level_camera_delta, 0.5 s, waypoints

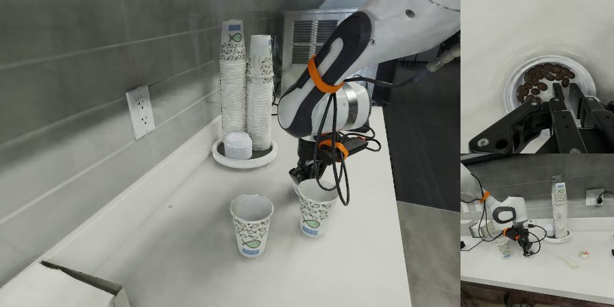R 196 458 622, 0 100 0, -82 0 -57, 11. Camera 475, -2 47 88, 100 4 0

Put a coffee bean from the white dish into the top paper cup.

R504498499501497500501
